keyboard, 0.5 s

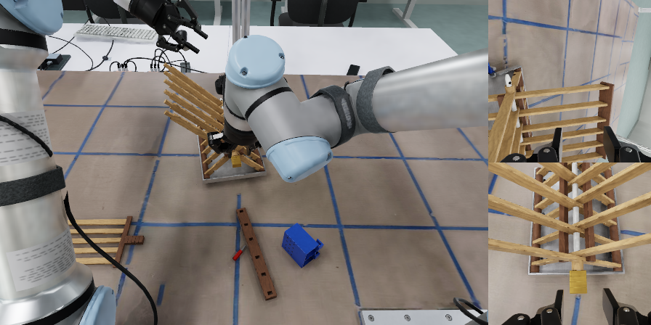R -5 473 494, -8 91 41, 98 0 19, 41. L -110 347 767, 83 55 -13, 56 -82 10, 42. Camera 630, 1 72 70, 100 -1 0

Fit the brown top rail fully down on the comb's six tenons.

R> d112 r40 w8 k8 q3 j3 x1 L> d30 r67 s95 q2 j11
